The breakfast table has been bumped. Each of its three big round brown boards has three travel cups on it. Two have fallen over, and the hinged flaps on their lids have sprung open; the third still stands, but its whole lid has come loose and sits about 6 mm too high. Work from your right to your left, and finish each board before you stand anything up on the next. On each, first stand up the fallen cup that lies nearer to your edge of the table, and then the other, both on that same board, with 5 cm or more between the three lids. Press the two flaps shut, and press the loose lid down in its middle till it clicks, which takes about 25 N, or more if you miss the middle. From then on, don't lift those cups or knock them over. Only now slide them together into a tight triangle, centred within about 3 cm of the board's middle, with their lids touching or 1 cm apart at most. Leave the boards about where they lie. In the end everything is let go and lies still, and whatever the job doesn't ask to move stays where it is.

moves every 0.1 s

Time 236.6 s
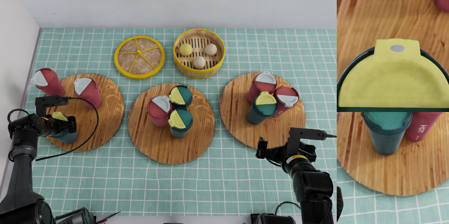C568 R582688307512574566599495487099 L404711329496593537599499512099

hold
L500500500500500500475
L500500500500500500475
L500500500500500500487
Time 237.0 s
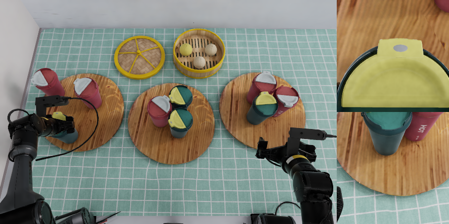C568 R582688307512574566599495487099 L404711329496593537599500511085

L500500500500500500490
L500500500500500500490
L500500500500500500490
L501500503500502500490
L503500505500503499490
L505500513501507499490
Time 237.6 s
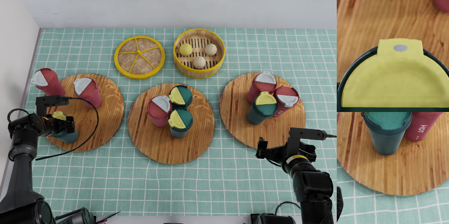C568 R582688307512574566599495487099 L404711330497593537600499509085

L507499521502510499490
L509499528502514499490
L509499531501516499490
L508499525501512499490
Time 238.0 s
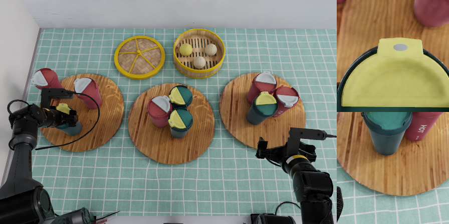C568 R582688307512574566599495487099 L406711338503592539600499494085

L507499520500511499490
L507500516499509499490
L507500515499509499490
L506500513499508499490
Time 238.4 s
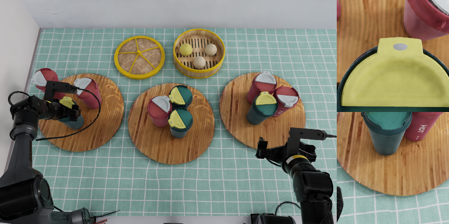C568 R582688307512574566599495487099 L408711344507592539599499484085

L504500507499505499490
L504500506499504499490
L504500506499504499490
L505500508499505499490
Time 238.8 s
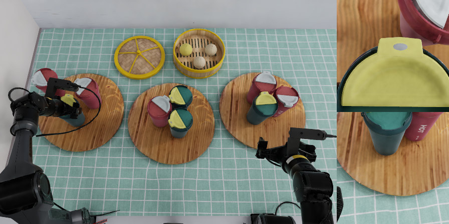C568 R582688307512574566599495487099 L409711347509592538598499479085

L505500506499504499490
L504500505498504499490
L504500505498503499490
L503500503499503499490
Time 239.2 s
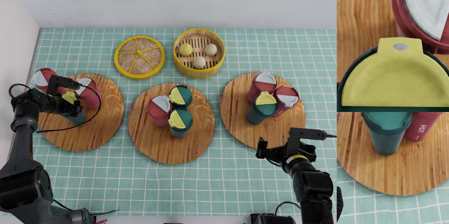C568 R582688307512574566599495487099 L409711349511592538597499476085

L503500501
L503500500
L502500500
L502500500
L502500500
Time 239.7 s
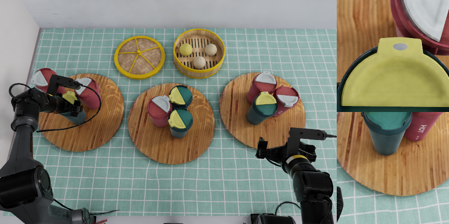C568 R582688307512574566599495487099 L410711349511592537597499474085

L502500499
hold
hold
hold
hold
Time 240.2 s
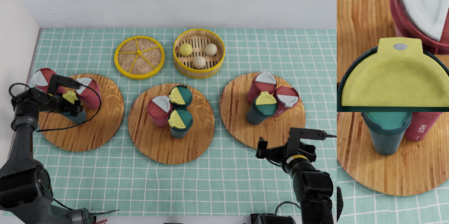C568 R582688307512574566599495487099 L410711349512592537596498474085

L500500500500499500516
L500500500499499500516
L500500500500499500511
L499498500
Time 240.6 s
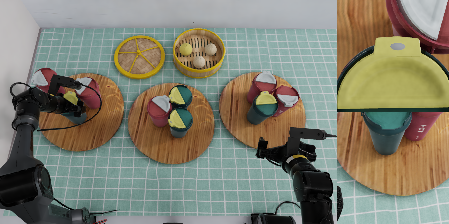C568 R582688307512574566599495487099 L410712349513593536597496474099

L498497501
L498498501
L498494500
L498490499
L497479495
L496469492
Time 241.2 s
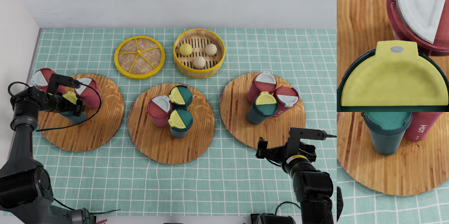C568 R582688307512574566599495487099 L411709349513592537597497474099

L489461495
L482457499
L472469508501499503500
L466483517502499505500
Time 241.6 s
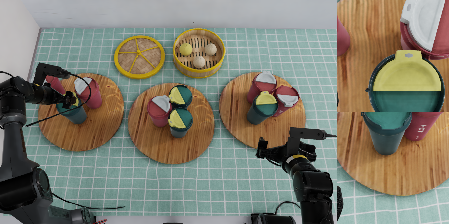C568 R582688307512574566599495487099 L406695351512591540597498475099

L462496522502499505500
L473502515500500504500
L473502516500501504500
L473501519501501504500
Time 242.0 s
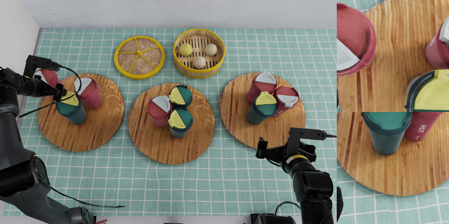C568 R582688307512574566599495487099 L397695358509590542597502476099

L472501521502502504500
L474502517501501503500
L479503514
L483503512
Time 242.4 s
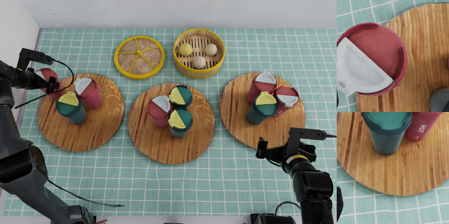C568 R582688307512574566599495487099 L390695365507590544597505475099

L486503509500501501500
L488503507
L490503506
L491502505
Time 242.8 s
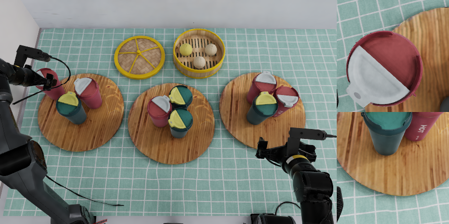C568 R582688307512574566599495487099 L387696368506589544597506475099

L492502505500501499500
L492502505
L493502504
L495501502
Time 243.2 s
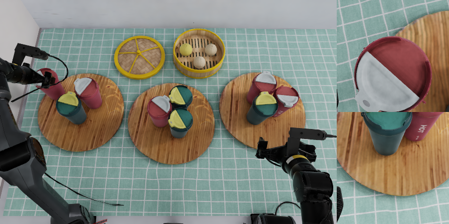C568 R582688307512574566599495487099 L385697371507589545597505475099

L497501500
L498501499
L498501498
L498501498
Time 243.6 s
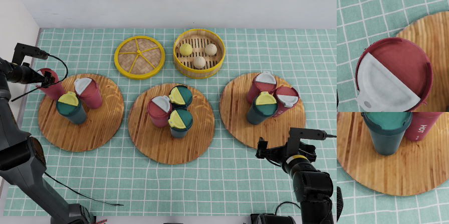C568 R582688307512574566599495487099 L385697371507589545597505475099

L498501498
L498501498
hold
hold
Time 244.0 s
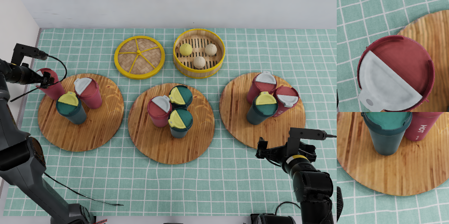C568 R582688307512574566599495487099 L384697370507589545597505475099

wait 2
L500504501
L500507503498500500500
L500515506496500499500
L500521509494500498500
